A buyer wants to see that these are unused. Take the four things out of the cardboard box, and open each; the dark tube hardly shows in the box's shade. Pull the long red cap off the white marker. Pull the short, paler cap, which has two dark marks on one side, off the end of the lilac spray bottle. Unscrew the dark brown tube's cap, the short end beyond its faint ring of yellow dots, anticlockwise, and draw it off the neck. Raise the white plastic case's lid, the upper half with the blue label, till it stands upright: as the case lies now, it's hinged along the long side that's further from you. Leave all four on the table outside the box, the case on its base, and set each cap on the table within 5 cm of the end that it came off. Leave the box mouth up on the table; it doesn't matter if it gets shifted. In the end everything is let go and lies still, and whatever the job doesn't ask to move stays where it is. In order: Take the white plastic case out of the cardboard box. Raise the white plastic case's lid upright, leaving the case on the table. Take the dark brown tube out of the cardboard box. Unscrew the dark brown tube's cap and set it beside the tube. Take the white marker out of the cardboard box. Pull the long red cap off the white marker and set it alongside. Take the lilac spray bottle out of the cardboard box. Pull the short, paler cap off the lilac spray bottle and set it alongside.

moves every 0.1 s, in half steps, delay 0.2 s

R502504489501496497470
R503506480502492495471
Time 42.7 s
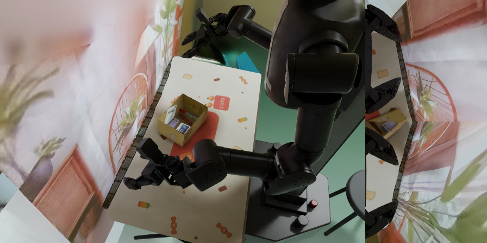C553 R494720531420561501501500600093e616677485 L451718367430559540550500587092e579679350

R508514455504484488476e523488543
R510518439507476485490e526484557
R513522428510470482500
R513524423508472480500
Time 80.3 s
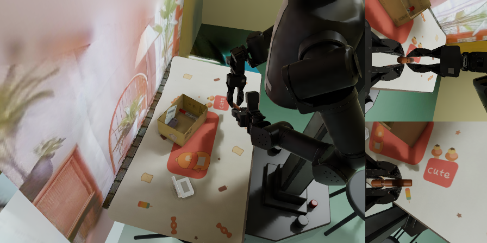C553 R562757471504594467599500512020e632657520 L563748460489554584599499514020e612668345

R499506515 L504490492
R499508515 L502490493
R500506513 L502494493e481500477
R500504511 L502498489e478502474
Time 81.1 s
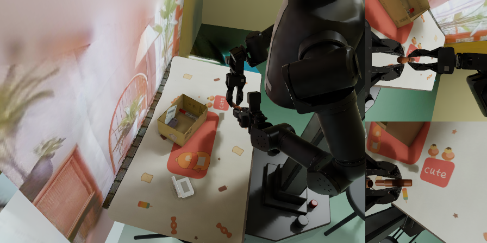C553 R562759473504594467599500512020e631656520 L564746458490553584599499513020e607668338

R501502508
R500502506
R499502504
hold
hold
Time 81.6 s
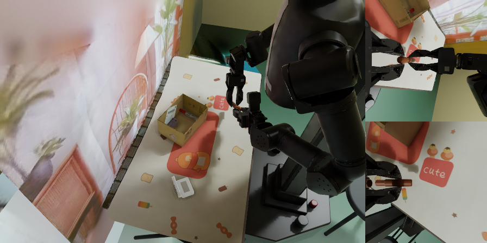C553 R562759473504595468599499512020e631657520 L564746458490553584599499513020e607668338

R500504500504498501490 L501506497
R499506498509498501490 L501512496
R502514489518500502490 L500526494
R502518482525500504490 L499538490
R505520473527498503490 L498548488498500501490e472512499
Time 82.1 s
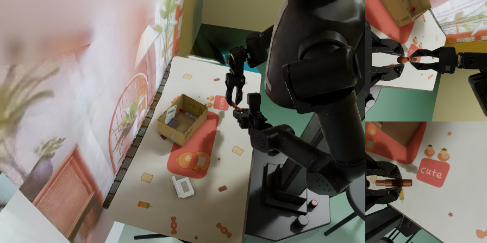C553 R561761476503597477599500512020e631658518 L564748458490553584599499513020e606669338

R503522473529498503490 L498548488e468514500
R503524473529498503490 L500548489496502501490
R505526477529498503490 L502548489
R506518481517500500490 L501526496
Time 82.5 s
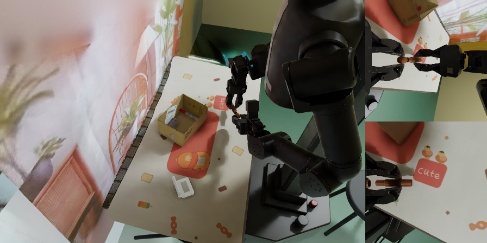C553 R561765474500600499599500512020e630665510 L564758455490554583599500513020e602671338

R506514481513500502490 L501524496
R501514491518500502490 L501522497
R504516482515498501490 L501528496497500499490e477508502
R502512487511498500490 L502518499e478506497
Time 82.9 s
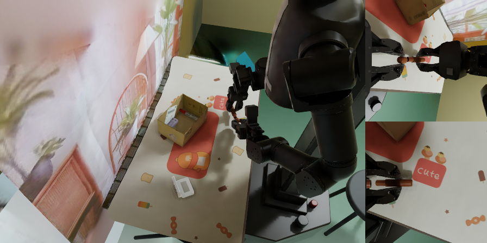C553 R562768472498599514599500512020e629669502 L564764453490555583599500513020e599672340

R503510490506500500490 L500512500
R502510493506500500490 L504514499
R502510493506500500490 L501514497
R501510491506500500490 L500514500
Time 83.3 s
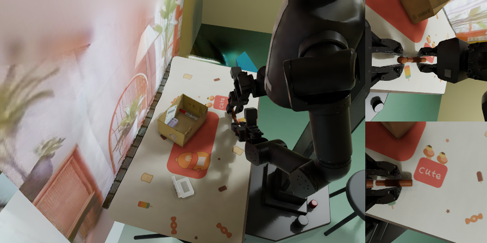C553 R562771471498598521599500513020e628672497 L564768453490556582599500512020e596674340

R502508493 L498508501
R502508493 L499506503
R501508496 L501506504
R500504494 L501504504e486502496
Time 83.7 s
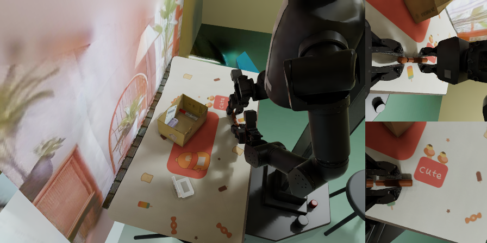C553 R562772471498597524599499513020e627673495 L564770452490556582599500512020e595674341

R500502494 Le487502494
R500500494
R500500494
R500500494
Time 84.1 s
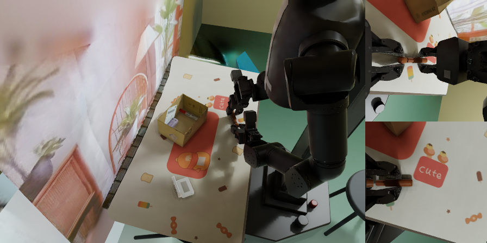C553 R562773471498597524599499512020e627673494 L564770453490556583599499513020e593675341

R500500494
R500500494
hold
hold
hold
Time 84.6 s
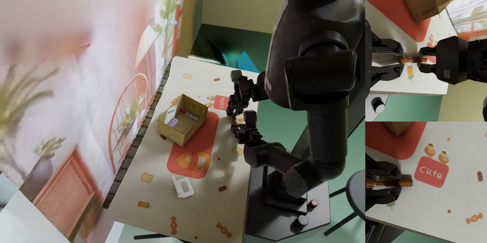C553 R562773471498597523599499512020e627673494 L564770453490556583599500513020e593675341

R501500497500500500515 L500498500500500500515
R499500498500500500515 L500500500500500500515
R500500500501500502512 L501500497498500501512
R501500504503500501505 L501500497498500501505
hold
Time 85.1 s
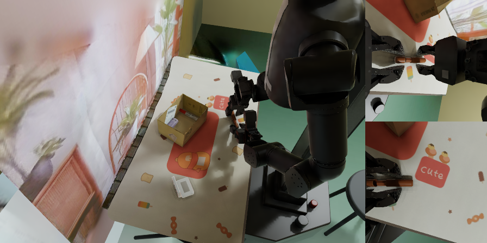C553 R561773470497597524599500513033e627673494 L564770453490556582599500513033e593675341

hold
hold
hold
R499484498 L500488494
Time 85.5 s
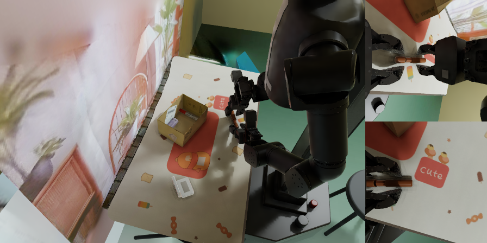C553 R562772470497597524599500512034e627673494 L564770453490556582599500513034e594674339

R499468496 L500472489
R483444495498490501490 L488456466502506499500
R473430495498482501490 L476448445502510499500
R456436496499478504492 L460466429499512503500
R451450494499476504500e488496521 L464478432499514503500
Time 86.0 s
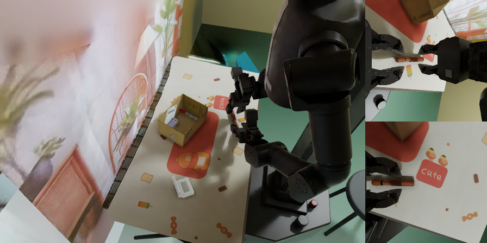C553 R560763469497597523598499518027e627672497 L563763447493556583600499509034e593671333

R452458496499476503500e485496518 L460486434501514502500
R465472502499486503500 L468490458501508502500
R463472504499486503500 L468492456499508503500
R461466499501478502500 L470486449500512500500
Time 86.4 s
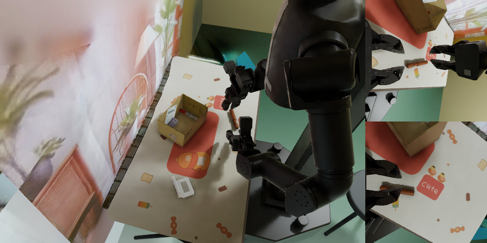C553 R552755467492597521594500534024e623671502 L557759434501556583600500499034e587666321

R449458499499474504500 L453488434499512503500
R466472499499484503500 L465490455499508503500
R463472502501484502500 L469492454498510501500
R459470497500478500500 L466488446500512500500
